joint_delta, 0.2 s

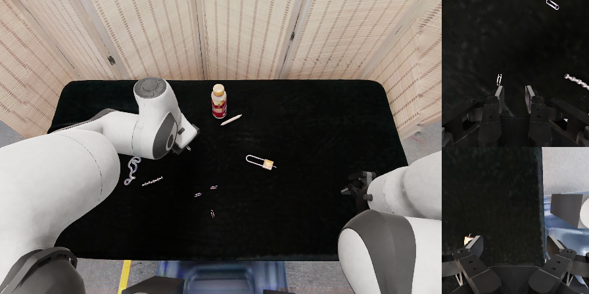R joints -1 -41 0 -153 0 112 44, 332 -255 308, 1 -1 -100, -100 -1 -1, 85. L joints -6 14 0 -130 0 144 75, 534 201 107, 0 0 -100, -82 57 0, 30. Camera 237 12 857, 38 5 -92, 11 -99 -2

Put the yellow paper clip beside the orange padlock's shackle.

L501577493555503522539501
